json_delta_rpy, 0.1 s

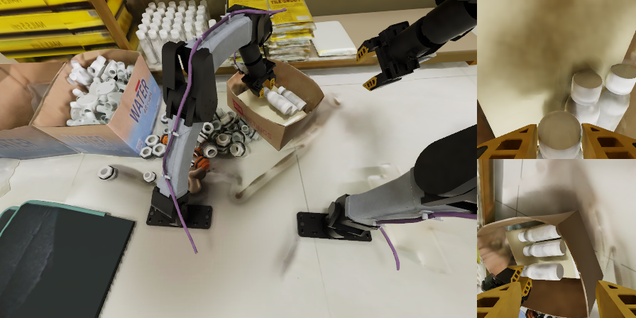R 337 -257 184, 42 19 -89, -81 -35 -46, 50. L 440 -23 30, 4 -36 -93, 65 -70 30, 27. Camera -70 14 482, 45 8 -89, 7 -100 -5

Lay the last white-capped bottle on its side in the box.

{"left": {"position": {"x": -0.1, "y": -0.2, "z": -3.6}, "rotation": {"roll": 0.3, "pitch": 0.4, "yaw": 0.0}, "grip": 0.00}}
